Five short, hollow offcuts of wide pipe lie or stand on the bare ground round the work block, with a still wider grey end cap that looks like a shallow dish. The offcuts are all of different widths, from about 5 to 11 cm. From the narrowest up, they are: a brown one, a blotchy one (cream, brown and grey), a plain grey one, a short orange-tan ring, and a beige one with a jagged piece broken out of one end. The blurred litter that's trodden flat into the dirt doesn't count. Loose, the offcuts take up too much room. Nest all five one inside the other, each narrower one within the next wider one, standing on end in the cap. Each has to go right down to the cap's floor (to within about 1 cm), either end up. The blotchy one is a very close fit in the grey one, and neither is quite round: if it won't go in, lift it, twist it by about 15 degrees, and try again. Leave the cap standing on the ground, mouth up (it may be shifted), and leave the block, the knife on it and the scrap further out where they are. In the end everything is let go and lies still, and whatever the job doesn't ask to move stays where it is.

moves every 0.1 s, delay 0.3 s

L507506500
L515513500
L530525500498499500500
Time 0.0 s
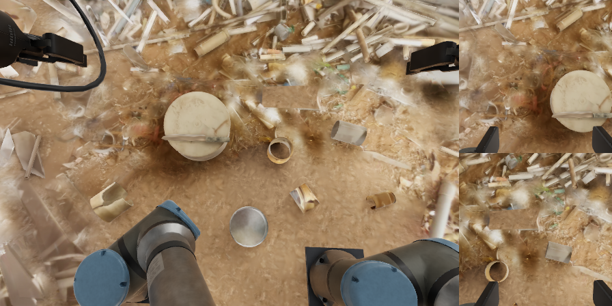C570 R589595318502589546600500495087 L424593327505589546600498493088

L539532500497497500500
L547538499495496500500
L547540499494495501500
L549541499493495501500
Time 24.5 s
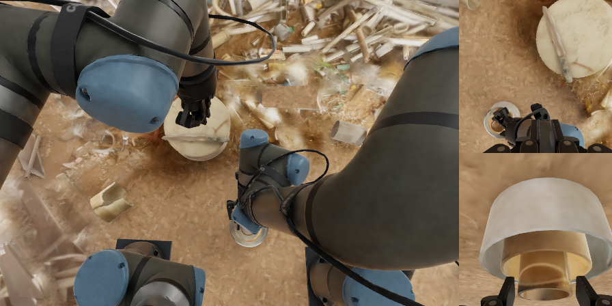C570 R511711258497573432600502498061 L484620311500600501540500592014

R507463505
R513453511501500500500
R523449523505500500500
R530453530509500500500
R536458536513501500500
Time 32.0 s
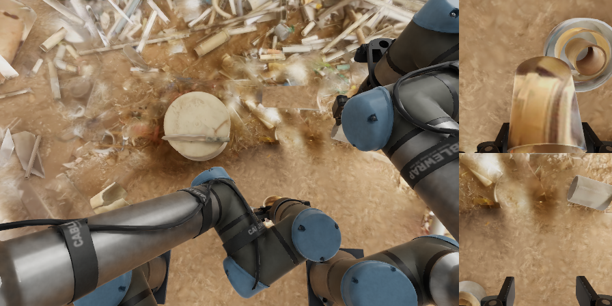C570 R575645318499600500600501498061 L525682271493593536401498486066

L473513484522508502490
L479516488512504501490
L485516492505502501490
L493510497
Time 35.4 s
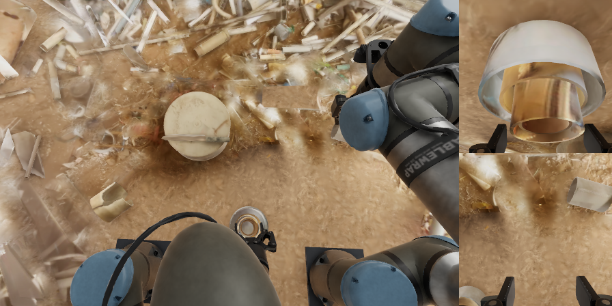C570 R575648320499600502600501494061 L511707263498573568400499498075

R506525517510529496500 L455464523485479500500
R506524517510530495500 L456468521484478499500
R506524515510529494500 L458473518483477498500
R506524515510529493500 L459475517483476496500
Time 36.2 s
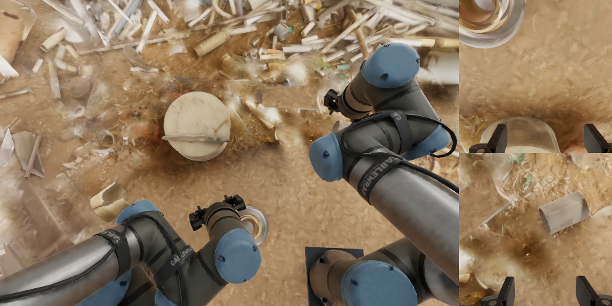C570 R580666332520596521572500431061 L482681276477590537409494459075

R507525516505529490527 L463488508485476491500
R507525515504529489527 L464489507486477491500
R507526515503529489526 L465492505487477490500
R507526514502528488514 L465493504488477489500
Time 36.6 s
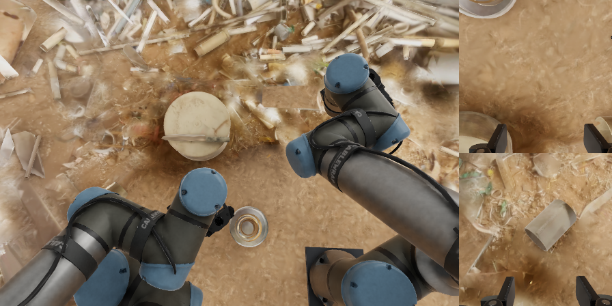C570 R583676339541590517537500407061 L466674280479598507427489432075

R508529514501528489500 L465495502488477488500
R508530514500527489500 L465495502489477487500
R510534515499526490500 L466497501490477486500
R511536515499524490500 L466498500491476486500
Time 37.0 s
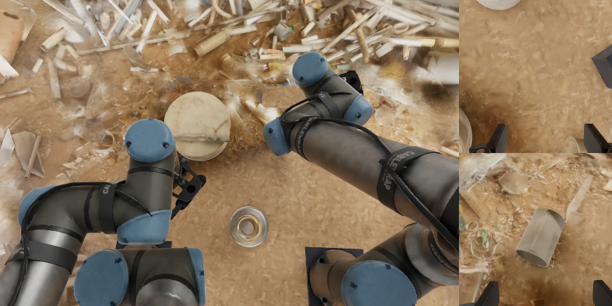C570 R586686344557582501502500400087 L453672282493599486448485416075

R513537513499516493500 L465500498491476485500
R512537510499509496500 L464501497492476484500
R510528506499503499500 L464503496493476483500
R507519503 L464504496494476484500
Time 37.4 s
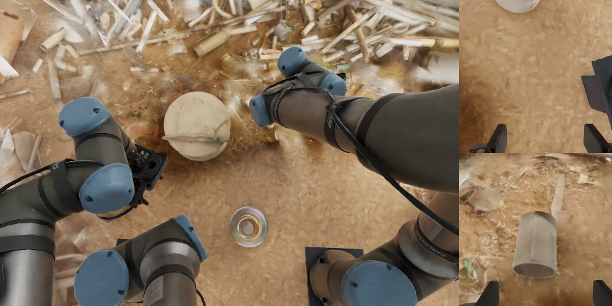C570 R589697349563575483474500403087 L442671282513596476469481407075

R503508501 L463506494495476483500
R501504500 L463508493497476483500
L462510491498475482500
L462511490499475482500
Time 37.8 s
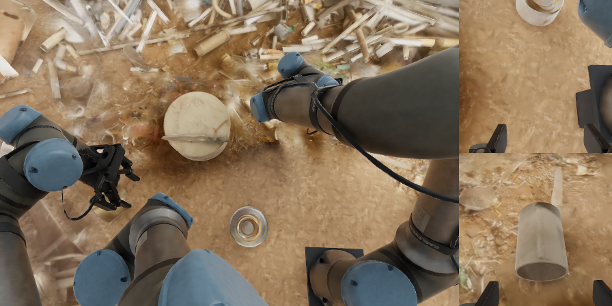C570 R592706351564574479469500405087 L429672281540588476494477403075

L460514488500476482500
L460516487501476482500
L459519485502476483500
L459520484503476483500
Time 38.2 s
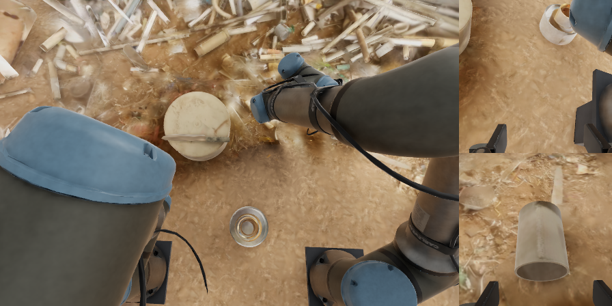C570 R592707351564574479469500405087 L414677277567574493521472406075

L459523481505477484461
L458525480505478485461
L458530477506480487462
L458533476505482488477
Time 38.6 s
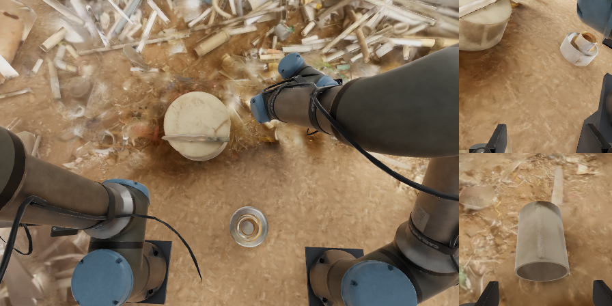C570 R592707351564574479469500405087 L399684271580558517541468415075

L462535476504487491492
L466535478503492494500
L478528486502497498500
L486521492
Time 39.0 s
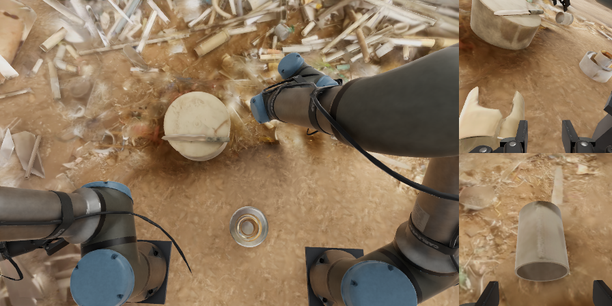C570 R592707351564574479469500405087 L383696263581543539555466424037

L495510498
L497505498
hold
hold
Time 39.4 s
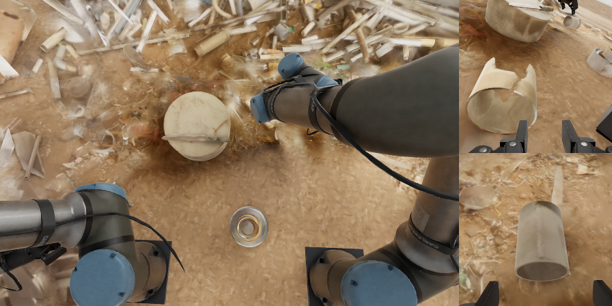C570 R592707351564574479469500405087 L377704259581541542556466424037

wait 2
R504504499
R508509498501500501500
R515516496
R519521494
R522524493
